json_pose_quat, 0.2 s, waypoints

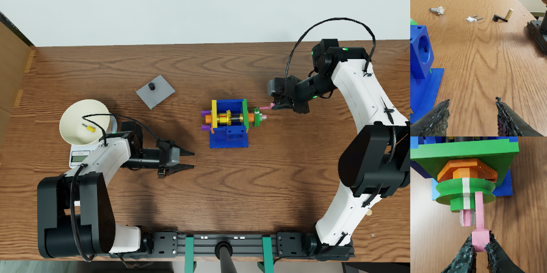R 404 -155 143, -1 61 -79, 100 2 0, 9. L 235 106 134, 2 -96 -29, -100 -2 1, 30. Camera 68 33 799, 34 4 -94, 0 -100 -4
{"right": {"position": [0.404, -0.155, 0.143], "rotation": [0.229, -0.664, -0.675, -0.226], "gripper": 0.009}, "left": {"position": [0.235, 0.106, 0.134], "rotation": [0.421, 0.574, -0.560, 0.425], "gripper": 0.030}}

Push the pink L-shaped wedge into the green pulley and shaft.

{"right": {"position": [0.397, -0.187, 0.131], "rotation": [0.233, -0.668, -0.675, -0.208], "gripper": 0.000}, "left": {"rotation": [0.418, 0.570, -0.564, 0.427]}}
